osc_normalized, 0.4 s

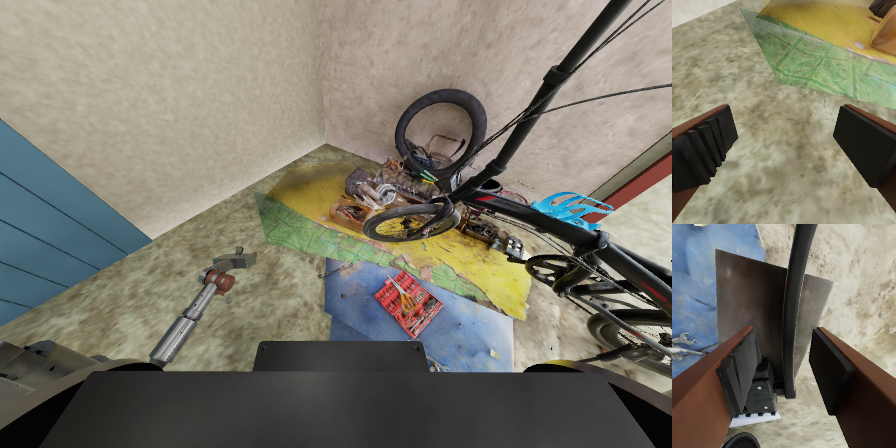R 87 -645 164, 0 0 -100, -75 -66 0, 36. L 651 455 220, 73 0 -68, 1 -100 1, 72. Base. Camera 154 0 1004, 66 2 -75, 0 -100 -2

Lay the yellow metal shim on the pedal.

[0.542, -0.047, 0.074, -0.010, 0.008, 0.178, -0.46, 0.000, 0.000, 0.000, 0.000, 0.000, 0.000, -1.00, 0.000, 0.000, 0.000]
